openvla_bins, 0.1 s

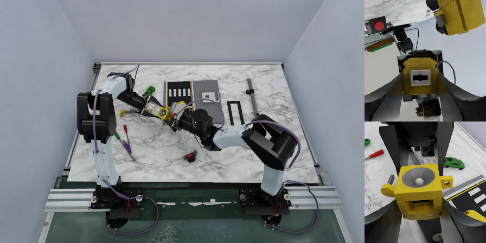R -67 -25 841, -85 -40 34, 48 -86 17, 45. L -95 -39 836, 82 42 39, 41 -90 12, 44. Camera 840, 0 -49 -87

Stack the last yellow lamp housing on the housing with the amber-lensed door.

128 128 128 128 128 128 13 128 128 128 128 128 128 0
